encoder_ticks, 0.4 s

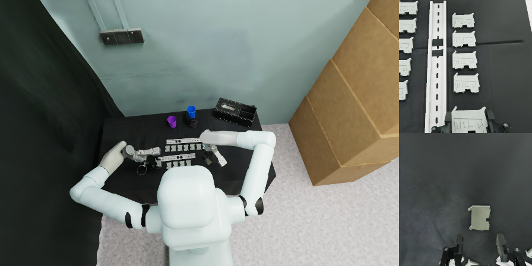R joints 101 27 -124 -90 -37 -52 37, 405 -110 67, 1 2 -100, -53 85 1, 46. L joints -74 62 100 -86 -35 3 -54, 395 219 59, 1 -57 -82, -100 -1 0, 47. Camera -177 -25 1336, 52 -3 -85, -10 -100 -2
3194,2356,638,1019,1629,1459,2472,46,1209,2754,3181,1074,1650,2087,1437,47

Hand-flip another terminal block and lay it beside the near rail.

3149,2336,633,1056,1595,1471,2448,46,1228,2725,3190,1091,1652,2083,1466,36
